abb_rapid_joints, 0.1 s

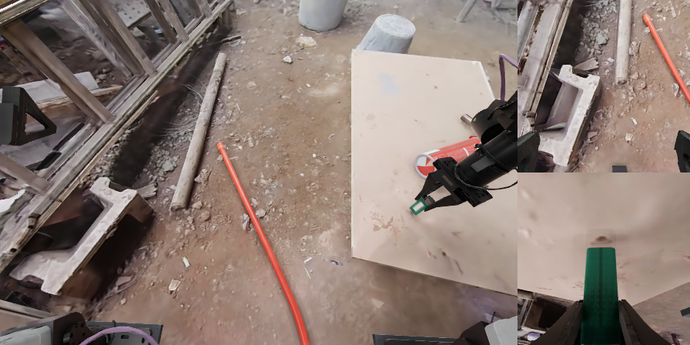R joints -16 112 77 -73 -18 46, 287 -337 67, -19 38 -91, -91 -42 1, 22. L joints 14 75 91 -79 5 12, 276 362 300, 47 2 -88, 1 -100 -1, 90. Camera 65 6 553, 51 3 -86, 4 -100 -2
T_ROB_R: MoveAbsJ [-15.7,111.7,76.9,-72.7,-18.1,46.4], vmax, fine, tool0;
T_ROB_R: g_MoveTo 22.0;
T_ROB_L: MoveAbsJ [13.6,74.7,90.7,-78.6,5.1,11.8], vmax, fine, tool0;
T_ROB_L: g_MoveTo 89.6;

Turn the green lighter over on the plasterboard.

T_ROB_R: MoveAbsJ [-17.3,111.6,75.3,-75.7,-21.7,42.5], vmax, fine, tool0;
T_ROB_R: g_MoveTo 0.0;
